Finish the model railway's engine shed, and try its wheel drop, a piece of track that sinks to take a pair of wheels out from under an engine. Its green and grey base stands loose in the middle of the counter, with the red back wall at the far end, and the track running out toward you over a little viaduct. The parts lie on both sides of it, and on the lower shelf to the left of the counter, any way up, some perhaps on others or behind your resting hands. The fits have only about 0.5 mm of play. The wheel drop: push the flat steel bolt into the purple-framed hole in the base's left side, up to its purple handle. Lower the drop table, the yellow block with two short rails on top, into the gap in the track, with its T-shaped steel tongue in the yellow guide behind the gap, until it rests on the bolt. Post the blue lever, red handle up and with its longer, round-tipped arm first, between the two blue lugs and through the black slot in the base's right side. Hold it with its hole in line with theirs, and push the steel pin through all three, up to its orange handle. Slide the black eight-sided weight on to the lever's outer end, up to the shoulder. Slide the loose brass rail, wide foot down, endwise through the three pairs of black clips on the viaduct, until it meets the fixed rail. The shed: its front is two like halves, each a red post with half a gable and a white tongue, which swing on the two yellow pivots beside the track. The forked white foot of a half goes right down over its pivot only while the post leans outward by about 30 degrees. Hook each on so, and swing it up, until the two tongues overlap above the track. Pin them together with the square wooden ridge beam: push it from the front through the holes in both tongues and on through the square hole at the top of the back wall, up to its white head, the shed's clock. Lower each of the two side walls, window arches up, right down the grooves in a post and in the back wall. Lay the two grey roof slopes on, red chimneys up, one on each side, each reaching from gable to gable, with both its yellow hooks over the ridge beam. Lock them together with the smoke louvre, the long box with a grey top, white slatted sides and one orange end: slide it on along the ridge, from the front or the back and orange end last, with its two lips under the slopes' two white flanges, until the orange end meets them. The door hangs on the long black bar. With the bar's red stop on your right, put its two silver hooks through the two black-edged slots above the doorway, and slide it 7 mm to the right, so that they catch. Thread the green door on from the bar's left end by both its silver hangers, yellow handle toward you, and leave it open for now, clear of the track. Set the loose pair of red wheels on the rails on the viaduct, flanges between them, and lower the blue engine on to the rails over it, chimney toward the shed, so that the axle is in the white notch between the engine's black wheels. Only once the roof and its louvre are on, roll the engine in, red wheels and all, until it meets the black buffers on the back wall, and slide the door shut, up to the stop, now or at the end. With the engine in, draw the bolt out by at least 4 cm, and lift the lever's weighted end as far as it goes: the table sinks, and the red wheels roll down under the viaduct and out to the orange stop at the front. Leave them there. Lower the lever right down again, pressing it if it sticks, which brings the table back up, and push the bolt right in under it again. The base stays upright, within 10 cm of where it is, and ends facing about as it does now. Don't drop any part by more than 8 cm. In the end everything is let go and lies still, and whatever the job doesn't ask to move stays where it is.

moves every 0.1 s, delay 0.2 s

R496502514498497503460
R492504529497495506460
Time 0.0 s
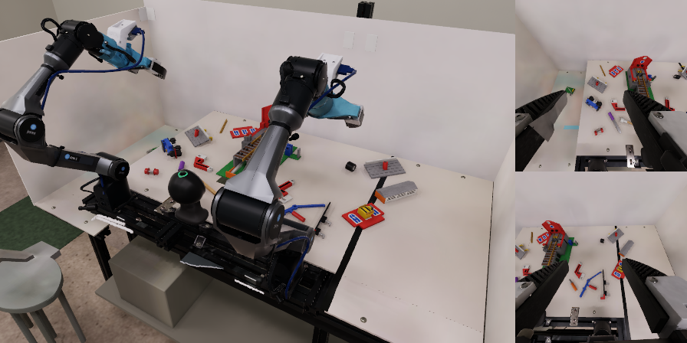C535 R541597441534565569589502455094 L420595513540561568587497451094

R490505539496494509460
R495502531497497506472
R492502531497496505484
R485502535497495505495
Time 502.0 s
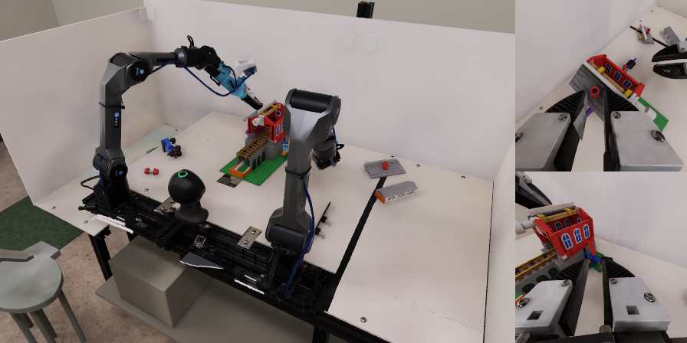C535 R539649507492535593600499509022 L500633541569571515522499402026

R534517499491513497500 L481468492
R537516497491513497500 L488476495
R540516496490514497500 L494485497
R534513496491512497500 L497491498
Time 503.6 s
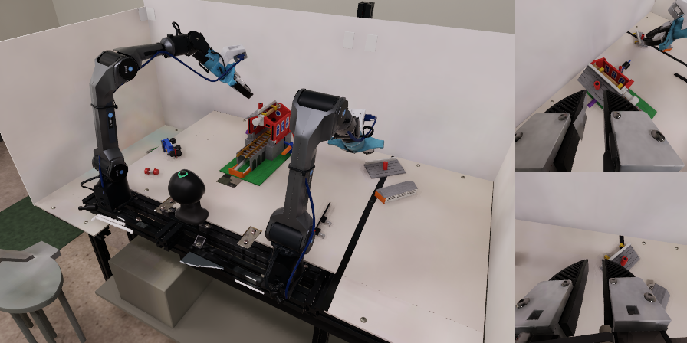C535 R586655500541567562590484459022 L493623540569571515522500402026

R523501484491505505500
R515503489493503503500
R512507493495502503500
R511510496495502502500
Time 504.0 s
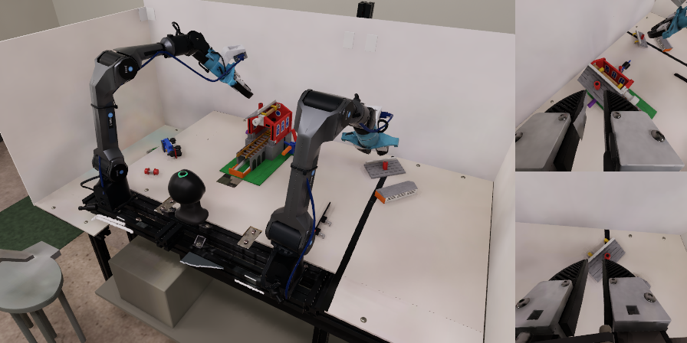C535 R595654496542574552587485453022 L493623540569571515522500402026

R511511497496501502500
R510510498497501502500
R510509497497501501500
R509509498497501501500
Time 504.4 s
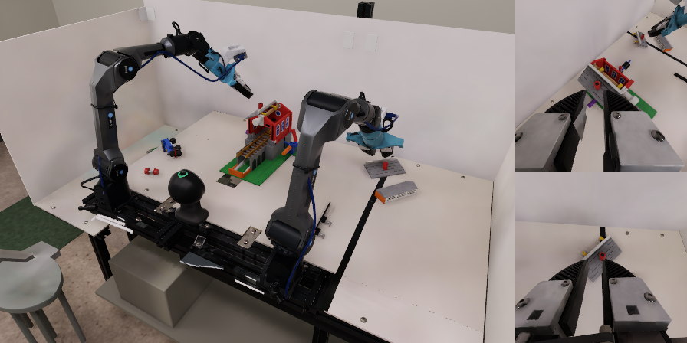C535 R598655495541577549586485451022 L493623540569571515522500402026

R509509498497501502500
R508508498497501502500
R506506497
R503505498
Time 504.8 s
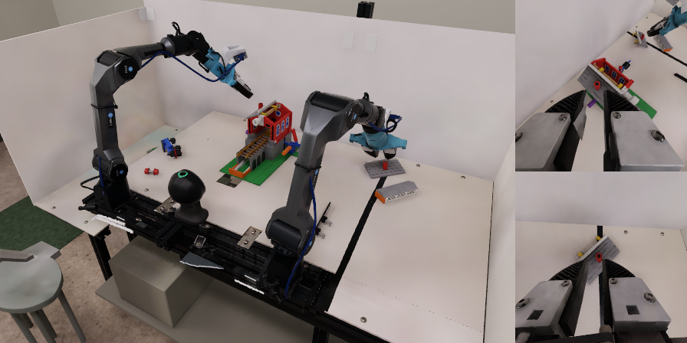C535 R601657495541578547586485451022 L493623540569571515522500402026

R501504498
R501504498
R501504498
R501505498
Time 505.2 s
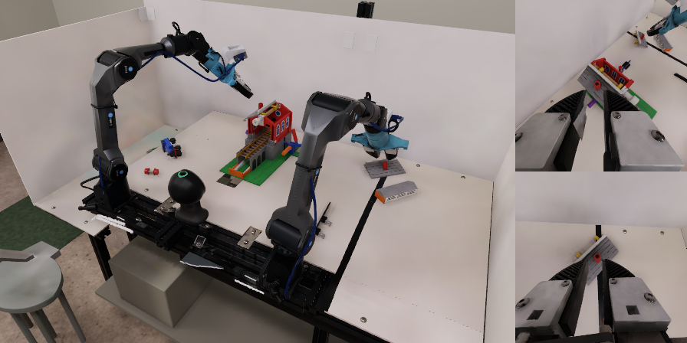C535 R601657495540579546586485450022 L493623540569571515522500402026

R501504498
R501502499
hold
hold
hold
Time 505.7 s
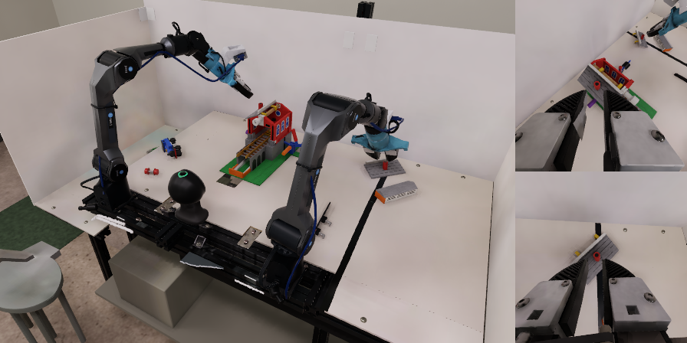C535 R602658494540580545586485451022 L493623540569571515522500402026

R504507504
R506512507
R507514508
R507511508
R507506508
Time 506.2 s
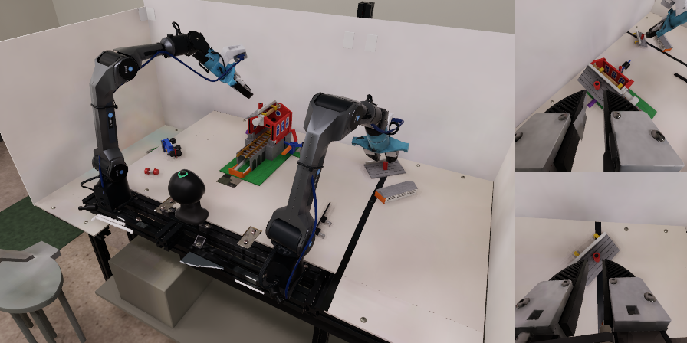C535 R602661495539581544586485451022 L494623540569571515522500402026

R507504508
R506503507
R506504507
R506504506
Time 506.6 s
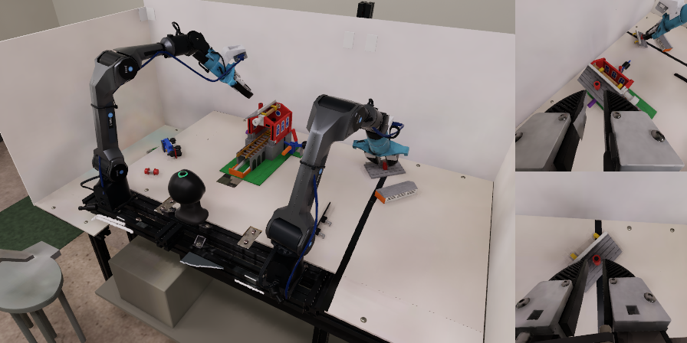C535 R604664497539581544586485451022 L494623540569571515522500402026

R505503506
R504501504
R503498504
R502497503
